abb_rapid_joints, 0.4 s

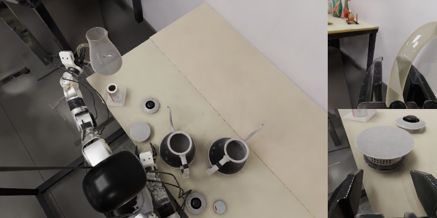R joints -25 -28 71 -25 25 17 -12, 143 115 32, 33 89 -32, 94 -35 -1, 55. L joints -7 55 79 45 -21 11 -33, 161 599 180, 72 69 1, 68 -72 14, 14. Camera 102 -88 996, 21 29 -94, 81 -59 0
T_ROB_R: MoveAbsJ [-25.3,-28.1,71.5,-25.3,24.5,17.4,-12.4], vmax, fine, tool0;
T_ROB_R: g_MoveTo 55.4;
T_ROB_L: MoveAbsJ [-7.4,54.9,78.9,45.4,-20.7,11.3,-33.3], vmax, fine, tool0;
T_ROB_L: g_MoveTo 14.2;

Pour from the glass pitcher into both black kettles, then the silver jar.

T_ROB_R: g_MoveTo 55.1;
T_ROB_L: MoveAbsJ [-12.7,49.1,71.5,29.4,-22.2,16.1,-32.8], vmax, fine, tool0;
T_ROB_L: g_MoveTo 0.0;
